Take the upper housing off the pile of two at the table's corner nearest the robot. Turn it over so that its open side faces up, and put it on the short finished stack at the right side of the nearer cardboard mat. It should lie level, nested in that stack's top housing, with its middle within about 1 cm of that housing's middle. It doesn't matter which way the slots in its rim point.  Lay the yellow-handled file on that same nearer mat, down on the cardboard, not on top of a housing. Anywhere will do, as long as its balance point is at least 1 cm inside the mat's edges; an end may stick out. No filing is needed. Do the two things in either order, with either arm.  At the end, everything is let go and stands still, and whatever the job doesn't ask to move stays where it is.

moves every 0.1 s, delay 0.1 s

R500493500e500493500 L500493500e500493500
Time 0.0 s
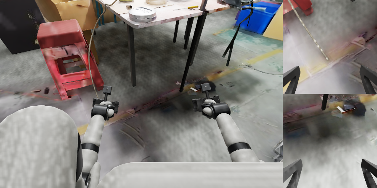C545 R587654387512564575598478502089e576602268 L448657386488566574598520498089e457603269

R502487499e501486500 L501487499e500486499
R502481499e501480500 L501481499e500481499
R501479500e500478500 L501479499e500479499
R501479500e500478500 L501479499e500478499
R501478500e500478500 L501479499e500478499
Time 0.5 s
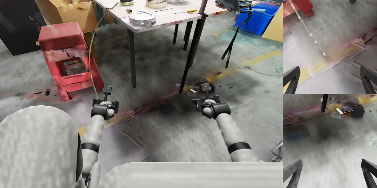C545 R587654387512564575598478502089e576603268 L448657386488566574598520498089e457603269

R500477500e501478500 L501479499e500478499
R500478500e501477500 L501479499e500478499
R501478500e501477500 L501479499e500478499
R501477500e500478500 L501479499e500478499
R501478500e500478500 L500479499e500478499
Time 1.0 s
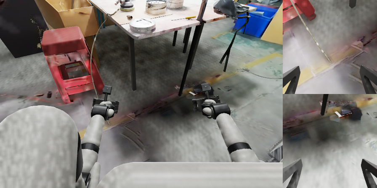C545 R587654387512564575598478502089e576603268 L448657386488566574598520498089e457603269

R501478500e500477500 L500479499e500478499
R501478500e501477500 L501478499e500478499
R501478500e501478500 L501479499e500478499
R501478500e500478500 L501479499e500478499
R501478500e500478500 L501479499e500478499
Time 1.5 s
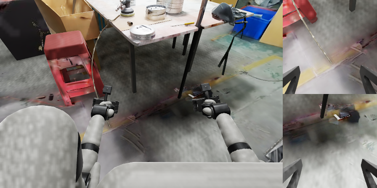C545 R587654387512564575598478502089e576603268 L448657386488566574598520498089e457603269

R501477500e501477500 L501479499e500478499
R501478500e501477500 L501479499e500478499
R501478500e500478500 L501478499e500478499
R501477500e500478500 L501478499e500478499
R501478500e501478500 L501479499e500478499
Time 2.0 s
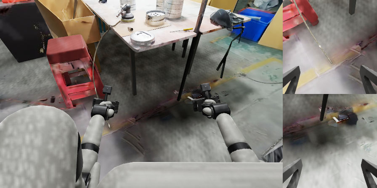C545 R587654387512564575598478502089e576603268 L448657386488566574598520498089e457603269

R501478500e501478500 L501480499e500478499
R501478500e501478500 L501480499e500478499
R501478500e500477500 L501479499e500478499
R501478500e500477500 L500478499e500478499
R501477500e500477500 L500478499e500478499
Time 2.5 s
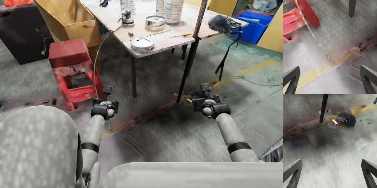C545 R587654387512564575598478502089e576603268 L448657386488566574598520498089e457603269

R501477500e501478500 L501479499e500478499
R501478500e501478500 L501479499e500478499
R501478500e500478500 L501479499e500478499
R501478500e500477500 L501479499e500478499
R501478499e501477500 L501479499e500478499
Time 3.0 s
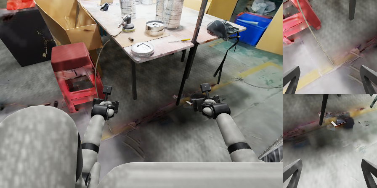C545 R587654387512564575598478502089e576603268 L448657386488566574598520498089e457603269

R500478500e501478500 L500478499e500478499
R501478500e500478500 L501479499e500478499
R501478500e500478500 L501479499e500478499
R501478500e501477500 L500479499e500478499
R501478500e501478500 L500479499e500478499
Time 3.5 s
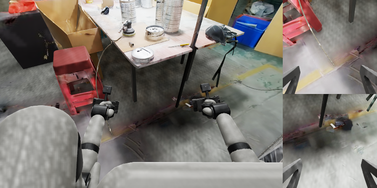C545 R587654387512564575598478502089e576603268 L448657386488566574598520498089e457603269

R501478500e500478500 L501479499e500478499
R501478500e500478500 L500479499e500478499
R501483500e501482500 L500484499e500483499
R500490500e501489500 L501491499e500490499
R501496500e500495500 L501497499e500495500
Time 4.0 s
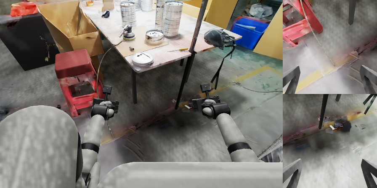C545 R587654387512564576598479502089e576603268 L448657386488566574598520498089e457603269

R501497500e500497500 Le500497500
R501497500e500497500 Le500497500
R501498500e500497500 Le501497500
R502498500
R501498500
R501499499
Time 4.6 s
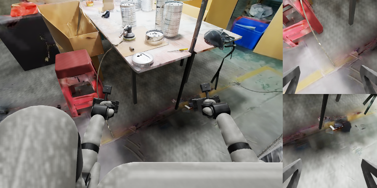C545 R587654387512564575598479502089e576603268 L448657386488566574598520498089e457603269

hold
hold
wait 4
R499496499499498500461 L500496496499500497460
R497493497498496499461 L502494493498500495460
R493487493495492498476 L504489484497501488460
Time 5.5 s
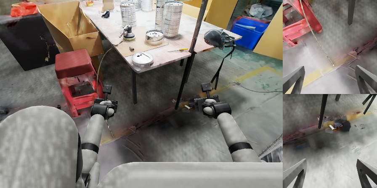C545 R588653386512565575597478503065e578602268 L449656385490567574598518498065e457603267

R489483489493488497500 L504487476494501483477
R489477487492485496500 L503483469493501479493
R489475485490483496500 L507481466492501476500
R488472485490482495500 L508479465492501475500
R490468488491483495500 L509479465492501475500
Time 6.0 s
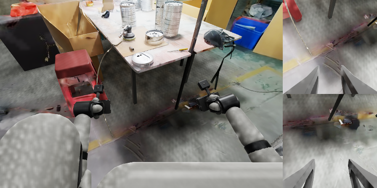C545 R582644379499575566592475529050e590597266 L453647372516574566598483496032e455605260

R489469487491483495500 L509478466492501474500
R490470485490482495500 L510478466492501474500
R490470485490482495500 L511477467493500474500
R492468487491483494500 L511476467493500474500
R491468487491483494500 L511476467493501473500
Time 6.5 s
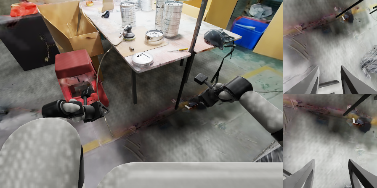C545 R575630371487586549576477561050e606580270 L457635354550568554581441500032e454606255

R490469486490483495500 L508477467492500475500
R491468487490483495500 L503479463490500474500
R491466487491483495500 L502476460489500472500e439471455
R491465488492483495500 L501477461489499473500e439466454
R491465490492483494500 L501485462488500478500e455469462
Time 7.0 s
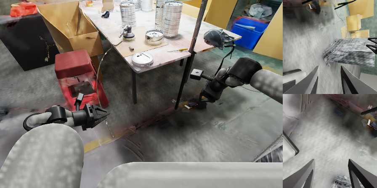C545 R568617362482595526552487584050e614558276 L463621340577543547546412506032e443602246

R491465490492483494500 L500495475492501488500
R491465490492483495500 L501497487496500493500
R495469491493485495500 L500496496499499496500
R495473492494487495500 L498499499e484484494
R497481495496491497500 L498499501e481481495
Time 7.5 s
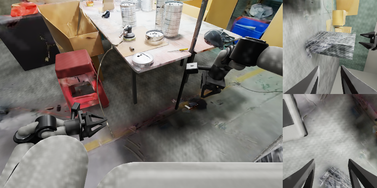C545 R562603354485599506524498597050e614540280 L464618330585532543529405514032e432595236

R498487498498494498500 L498502499
R500495500499497499500 L498502500
L498501501e496495499
R502499501 Le494493499
hold
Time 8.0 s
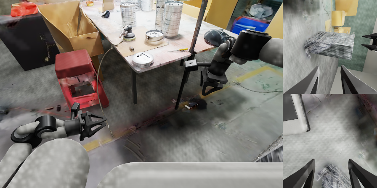C545 R561599353486599502517500599050e613536280 L464619330584532543529405515032e427591235

hold
hold
hold
hold
hold
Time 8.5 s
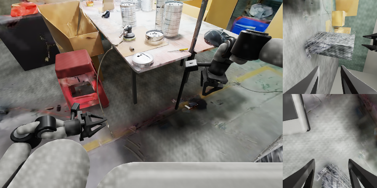C545 R561599353487599502517501599050e613536281 L464619330584532543529405515032e426590235

hold
B504498502
B509496503
B513495504
B516493504
B517493504
B518492504
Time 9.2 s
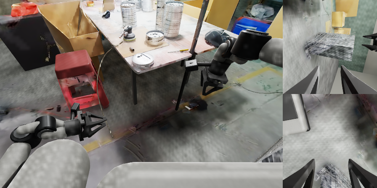C545 R561599353487599502517500599050e613536280 L464619330584532543529405515032e426589235

B518492505
B518492505
B518492505
B517492504
B517492504
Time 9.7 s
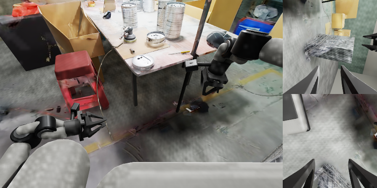C545 R561599353487599502517500599050e613536280 L464619330584533543529405515032e426589235

B517492504
B518492504
B518492504
B518492504
B518492505
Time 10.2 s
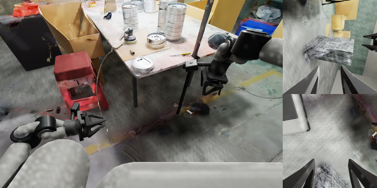C545 R561599353487599502517500599050e613536280 L464619330584533543529405515032e426589234

B517492505
B517492504
B517492504
B518492504
B518492504
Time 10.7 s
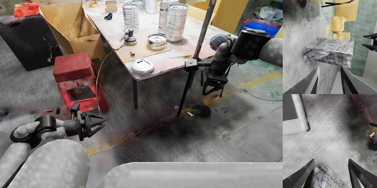C545 R561599353487599502517500599050e613536280 L464619330584533543529405515032e426589235

B518493505
B518493505
B517492505
B517492504
B517492504
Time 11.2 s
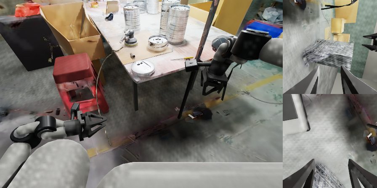C545 R561599353487599502517500599050e613536280 L464619330584533543529405515032e426589235

B517492504
B518492504
B518492505
B518492505
B518492505
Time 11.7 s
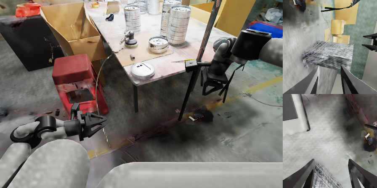C545 R561599353487599502517500599050e613536280 L464619330584533543529405515032e426589235

B517492504
B517492504
B517492504
B517492504
B518492504
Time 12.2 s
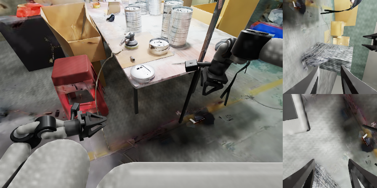C545 R561599353487599502517500599050e613536280 L464619330584533543529405515032e426589235

B518492505
B518492505
B518492504
B517492504
B517492504
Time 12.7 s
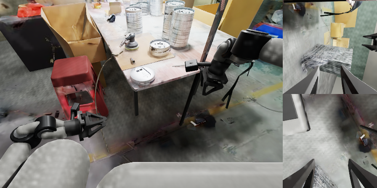C545 R561599353487599502517500599050e613536280 L464619330584533543529405515032e426589234

B517493504
B517493505
B518493505
B518492504
B518492504
